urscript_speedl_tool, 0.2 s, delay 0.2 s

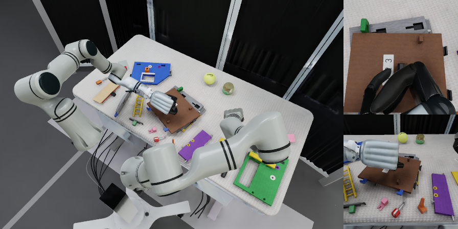R 265 878 494, -12 96 -26, 11 28 95, 35, tips -17 95 113, -33 124 135, -29 87 77, -41 86 60, -60 81 54. L 9 892 641, 40 86 30, 60 0 -80, 33, tips 18 92 115, 42 119 139, 36 84 80, 48 85 63, 64 81 53. Camera 976, 0 83 55, 100 0 0

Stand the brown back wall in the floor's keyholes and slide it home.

speedl(in_tool([-0.008, -0.006, 0.002, -0.01, -0.01, 0.01]), a=5) # right
rq_move(151) # right
set_thumb([0.000, 0.000, 0.000]) # right
set_index([0.000, 0.000, 0.000]) # right
set_middle([0.000, 0.000, 0.000]) # right
set_ring([0.000, 0.000, 0.000]) # right
set_little([0.000, 0.000, 0.000]) # right
speedl(in_tool([0.000, 0.000, 0.000, 0.00, 0.00, 0.00]), a=5) # left
rq_move(174) # left
set_thumb([0.000, 0.000, 0.000]) # left
set_index([0.000, 0.000, 0.000]) # left
set_middle([0.000, 0.000, 0.000]) # left
set_ring([0.000, 0.000, 0.000]) # left
set_little([0.000, 0.000, 0.000]) # left
